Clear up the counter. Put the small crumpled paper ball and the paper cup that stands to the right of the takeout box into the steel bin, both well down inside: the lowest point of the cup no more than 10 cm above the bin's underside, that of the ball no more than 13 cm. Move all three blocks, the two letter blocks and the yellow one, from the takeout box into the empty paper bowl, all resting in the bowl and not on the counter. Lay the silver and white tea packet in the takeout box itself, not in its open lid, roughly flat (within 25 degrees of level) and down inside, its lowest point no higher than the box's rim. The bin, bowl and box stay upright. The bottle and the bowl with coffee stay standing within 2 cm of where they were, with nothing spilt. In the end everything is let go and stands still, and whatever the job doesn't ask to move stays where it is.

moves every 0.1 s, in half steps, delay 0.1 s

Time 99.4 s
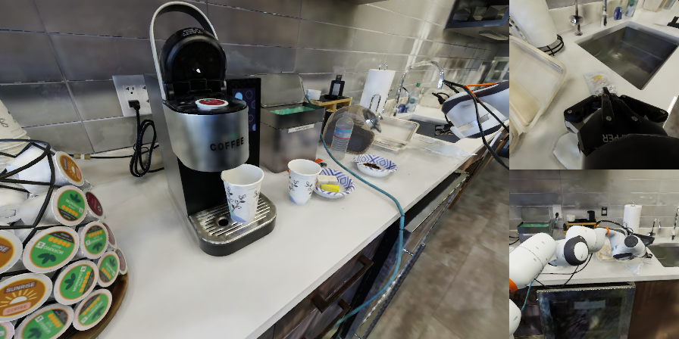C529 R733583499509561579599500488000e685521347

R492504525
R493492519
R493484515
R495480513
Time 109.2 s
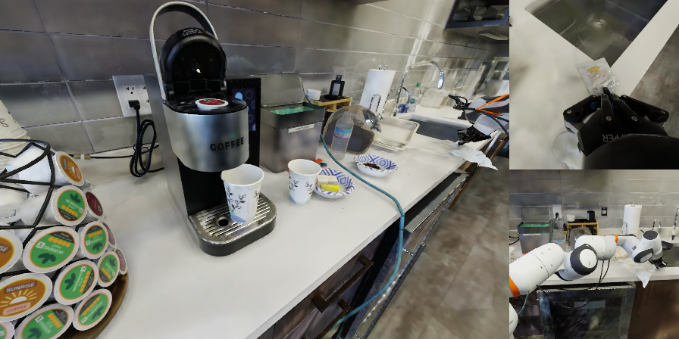C529 R759589487514581556597501474007e699528345

R497454505528474500522
R496464507531470500536e491448499
R496466507533468499530
R498464508532470498539
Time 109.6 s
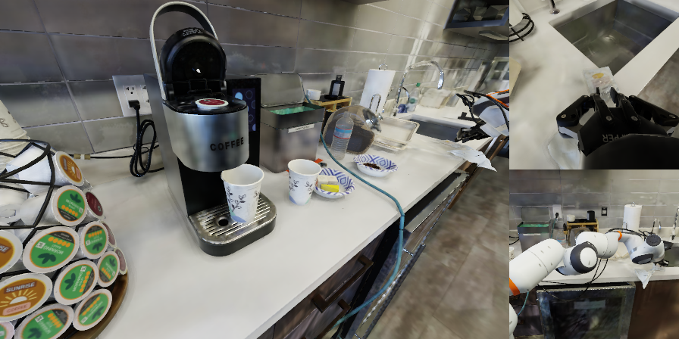C529 R758586489505572569599503489035e698524345

R498462511532470498531
R498460508524476498521
R497456512527476498530
R494454517529474499521
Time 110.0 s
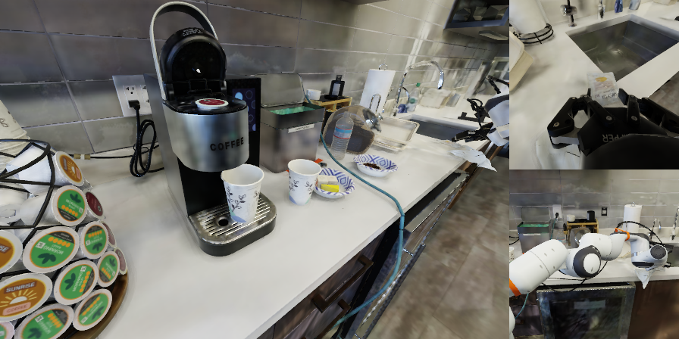C529 R758586491495562579600503504069e702524344

R491458518524478498518
R493464512516484500511
R495470509509490501500
R493476508504494500500
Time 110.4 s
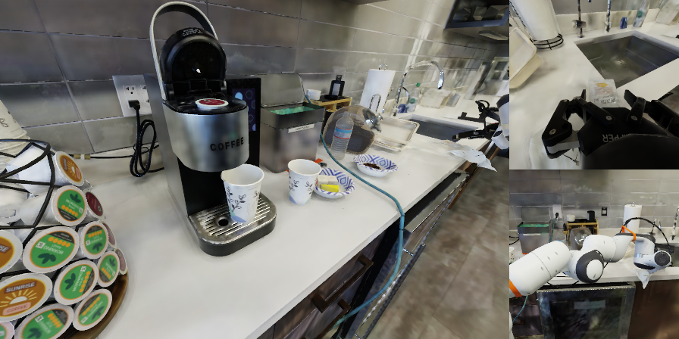C529 R758583492489553584599501513089e705525343

R491480507
R491480507
R492482505
R493482503
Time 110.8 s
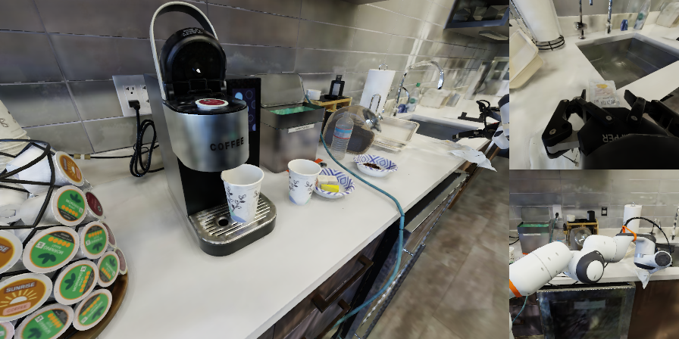C529 R758583493488552584599500514089e705526343

R493482503
R493482503
R495482504
R495482504
R495482504
R496482502
R496482502
R496484502
R497486501
R497488501
R497488501
R497488501
R497488501
R497488501
R497488501
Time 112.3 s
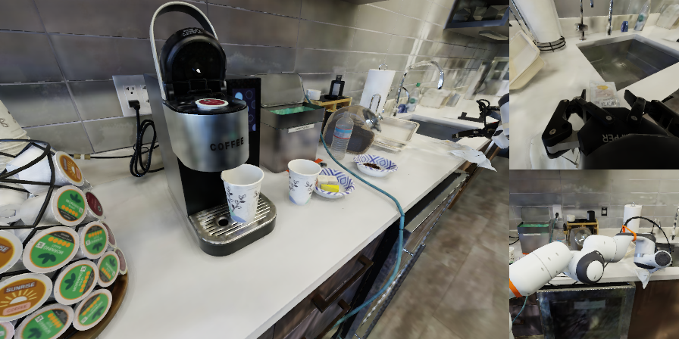C529 R757582493488552585599500514089e705526343

R498492499
R501494498
R501496498
R501496498
R501496498
R499498497
R499498497
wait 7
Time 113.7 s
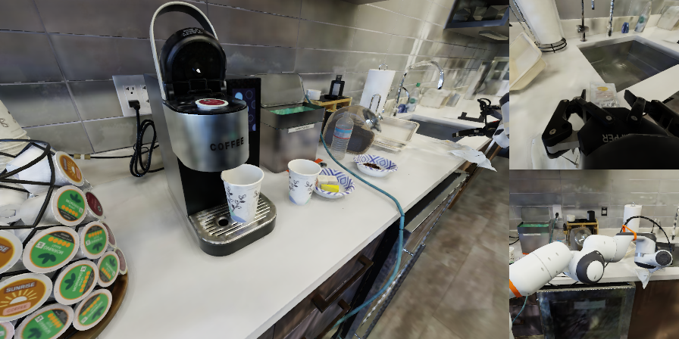C529 R757581493487551585599500515089e706526343

hold
hold
hold
hold
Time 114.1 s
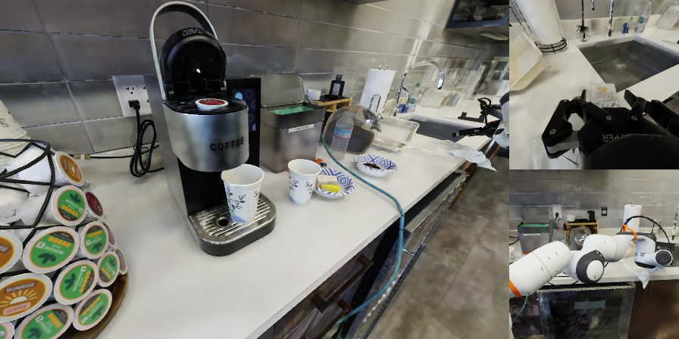C529 R757580493487552585599500515089e705525343

hold
hold
hold
hold
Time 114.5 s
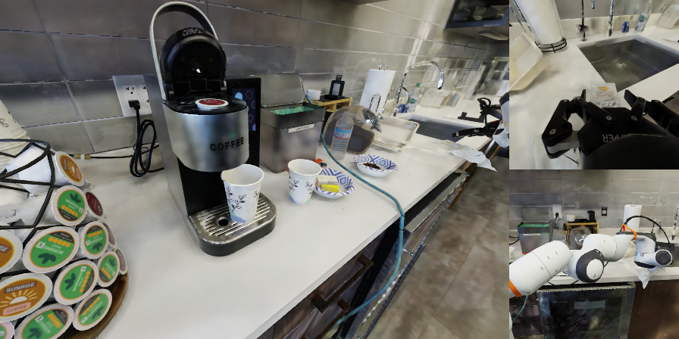C529 R757581493487552584599501515089e705524343

hold
R499486497496502500490
R497472493491504499490
R490454485483508497477
R482442475474510496485
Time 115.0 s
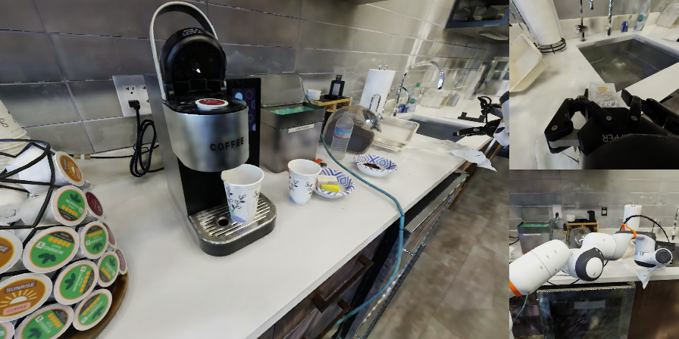C529 R757579493488553584599501513077e704522343

R471448459467512497474
R462460447462516498484
R453482430458518500475
R448498420455518501482
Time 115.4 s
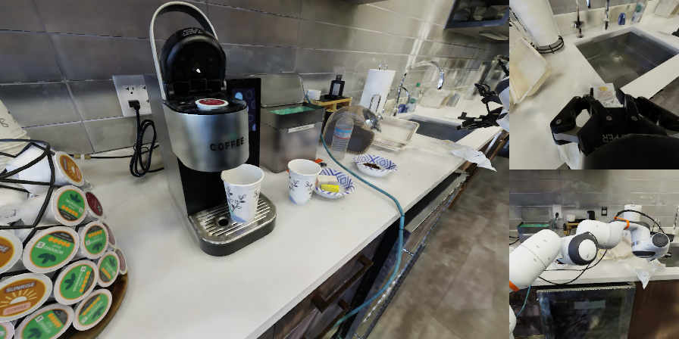C529 R754570489494564576600501506052e697510343

R444508415452518502478
R442510414452518502487
R446508419457518502475
R451506431462516501485
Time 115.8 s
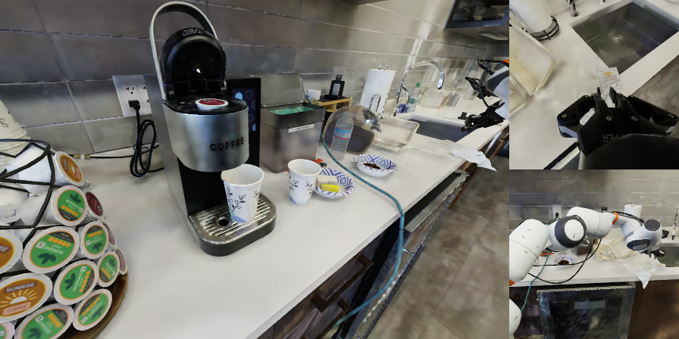C529 R748570479500579561600503496027e686498342

R458504442468512499487
R467504462478506498495
R473504472482504499488
R476504478485502498488
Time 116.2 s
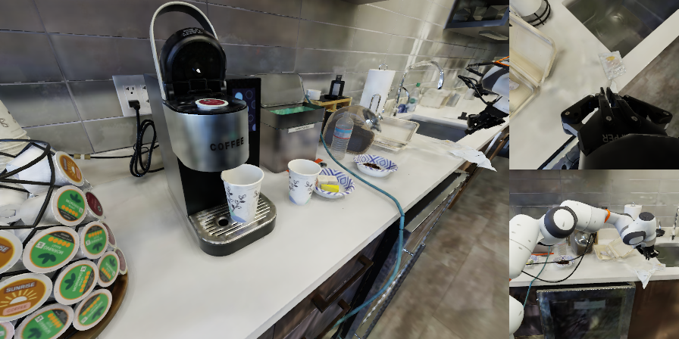C529 R743570470504587548599503487011e679493340

R476504481485500498490
R474500485486500496500
R474498489488500497500
R473498491488500497500
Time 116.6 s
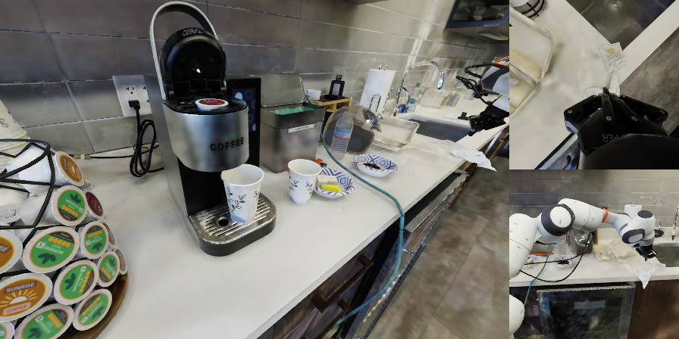C529 R741570466504591542599503484000e677491339

R473498491488498497500
R477498496490498497500
R481498500493496496500
R483498506496496495500
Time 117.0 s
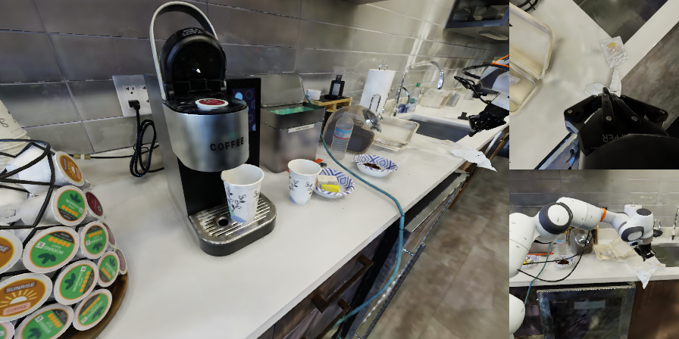C529 R740570464505592538598503481000e676490339

R484498507496494495500
R486498508498494496500
R485498510499494495500
R487498511499494495500
R487498511499494495500
R486496512499494495500
R486496512499494495500
R486496512499494495500
R486498512499494495500
R486498512499494495500
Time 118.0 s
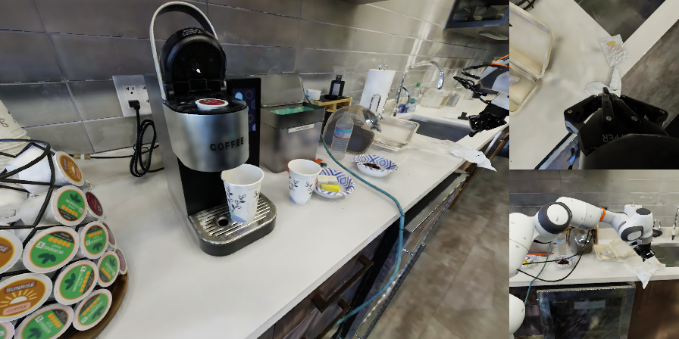C529 R739570463505593537598502481000e675490339

R486498512499494497500
R490498513499494497500
R493498512
R493498512
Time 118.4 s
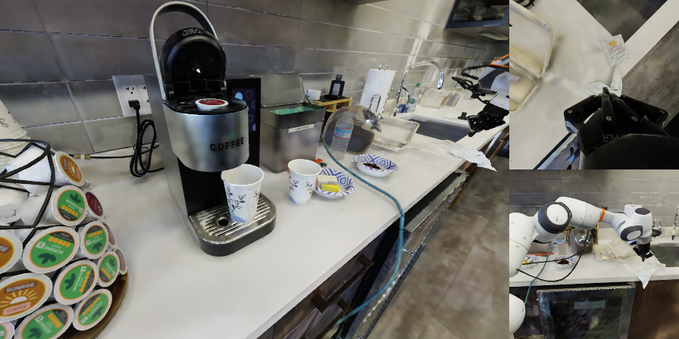C529 R739570463505593537598502481000e675490339

R493498512
R493496512
R491496511
R491498511
R494500510
